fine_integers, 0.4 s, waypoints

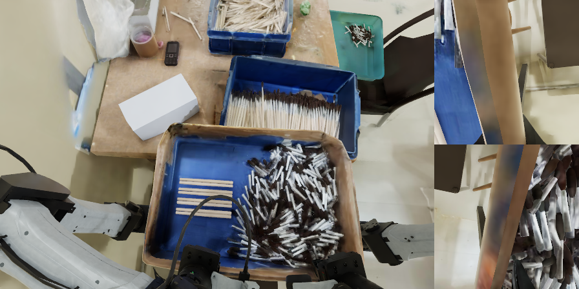R -64 -135 219, 20 20 -96, 93 26 24, 11. L -75 92 214, 18 -13 -98, -97 15 -19, 14. Camera 8 58 729, 33 6 -94, 7 -100 -3
-6415,-13467,21871,18398,24596,4319,1073,-7456,9153,21439,-19931,23390,-3267,1367

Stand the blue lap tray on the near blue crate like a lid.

11456,-14266,24245,18602,23582,6387,0,11159,6191,24336,-19398,23039,-5076,0
